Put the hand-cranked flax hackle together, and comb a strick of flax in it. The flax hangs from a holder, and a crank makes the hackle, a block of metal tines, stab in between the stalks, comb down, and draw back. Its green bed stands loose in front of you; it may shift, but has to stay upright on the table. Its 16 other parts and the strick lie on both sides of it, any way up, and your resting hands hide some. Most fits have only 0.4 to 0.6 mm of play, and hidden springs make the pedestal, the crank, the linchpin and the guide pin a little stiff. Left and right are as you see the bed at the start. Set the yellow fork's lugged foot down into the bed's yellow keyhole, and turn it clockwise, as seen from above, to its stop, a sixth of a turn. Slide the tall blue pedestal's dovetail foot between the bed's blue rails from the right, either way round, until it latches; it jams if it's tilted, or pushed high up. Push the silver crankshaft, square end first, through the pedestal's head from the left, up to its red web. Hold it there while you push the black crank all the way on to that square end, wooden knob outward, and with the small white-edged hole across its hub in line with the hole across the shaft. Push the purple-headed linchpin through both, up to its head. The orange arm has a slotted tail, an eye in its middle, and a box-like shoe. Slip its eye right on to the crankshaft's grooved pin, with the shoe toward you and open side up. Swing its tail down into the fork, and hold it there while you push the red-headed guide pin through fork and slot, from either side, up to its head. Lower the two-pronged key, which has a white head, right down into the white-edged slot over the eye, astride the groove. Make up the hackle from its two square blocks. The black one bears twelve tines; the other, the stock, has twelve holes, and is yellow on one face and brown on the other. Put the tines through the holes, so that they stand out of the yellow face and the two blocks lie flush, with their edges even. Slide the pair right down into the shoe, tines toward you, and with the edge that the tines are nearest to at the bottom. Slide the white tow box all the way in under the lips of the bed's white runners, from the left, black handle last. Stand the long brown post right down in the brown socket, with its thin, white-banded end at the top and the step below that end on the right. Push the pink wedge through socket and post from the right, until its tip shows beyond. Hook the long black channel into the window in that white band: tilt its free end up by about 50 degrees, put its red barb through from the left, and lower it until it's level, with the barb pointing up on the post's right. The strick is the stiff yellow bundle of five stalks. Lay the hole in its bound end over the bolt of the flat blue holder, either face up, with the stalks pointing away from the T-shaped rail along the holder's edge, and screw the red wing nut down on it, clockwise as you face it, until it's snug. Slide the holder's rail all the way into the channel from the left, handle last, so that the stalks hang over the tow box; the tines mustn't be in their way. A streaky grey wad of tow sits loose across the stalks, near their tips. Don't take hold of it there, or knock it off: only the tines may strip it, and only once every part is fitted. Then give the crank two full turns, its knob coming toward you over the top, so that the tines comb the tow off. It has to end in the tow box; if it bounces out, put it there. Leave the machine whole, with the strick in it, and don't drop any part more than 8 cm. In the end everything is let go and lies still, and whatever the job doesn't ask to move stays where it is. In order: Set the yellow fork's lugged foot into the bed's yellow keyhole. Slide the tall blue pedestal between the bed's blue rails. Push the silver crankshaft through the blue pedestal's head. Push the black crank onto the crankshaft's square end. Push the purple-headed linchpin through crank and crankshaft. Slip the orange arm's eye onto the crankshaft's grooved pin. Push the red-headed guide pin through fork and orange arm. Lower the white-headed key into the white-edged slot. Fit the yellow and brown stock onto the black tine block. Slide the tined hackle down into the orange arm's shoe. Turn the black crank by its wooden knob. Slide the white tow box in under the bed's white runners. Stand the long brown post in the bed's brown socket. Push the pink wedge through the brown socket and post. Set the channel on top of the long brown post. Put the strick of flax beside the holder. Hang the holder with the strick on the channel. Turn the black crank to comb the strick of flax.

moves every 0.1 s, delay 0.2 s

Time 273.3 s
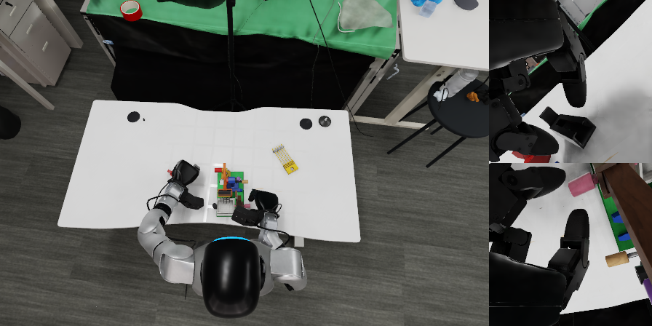C569 R507760308464593504491492599028e539731246 L439765341461582541428500431038e428712278

hold
hold
hold
hold
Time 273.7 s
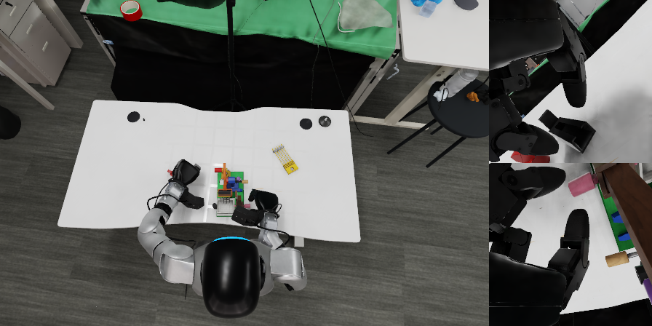C569 R507760308464593504491492599028e539731246 L440765341461582541428500431038e429713278

L498506502
L496511504
L493512505
L491511504500500502500
L492510503
L493510502
